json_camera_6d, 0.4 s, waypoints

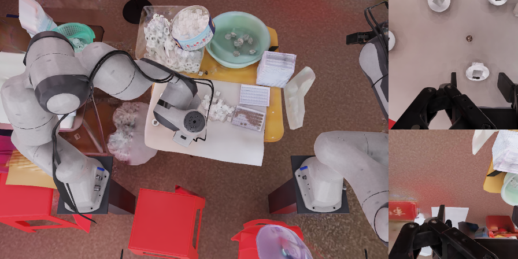R 548 -289 979, -1 -14 99, -100 3 0, 87. L -25 -24 1273, -8 0 100, 96 -27 7, 58. Camera 1217, -2 -36 -93
{"right": {"position": [0.548, -0.289, 0.979], "rotation": [0.028, 0.990, 0.140, -1.000, 0.029, -0.005], "gripper": 0.087}, "left": {"position": [-0.025, -0.024, 1.273], "rotation": [-0.266, -0.964, -0.022, 0.961, -0.267, 0.073], "gripper": 0.058}}

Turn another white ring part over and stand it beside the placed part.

{"right": {"position": [0.548, -0.289, 0.979], "rotation": [0.028, 0.990, 0.140, -1.000, 0.029, -0.005], "gripper": 0.087}, "left": {"position": [-0.025, -0.021, 1.290], "rotation": [-0.261, -0.965, -0.030, 0.961, -0.262, 0.085], "gripper": 0.058}}
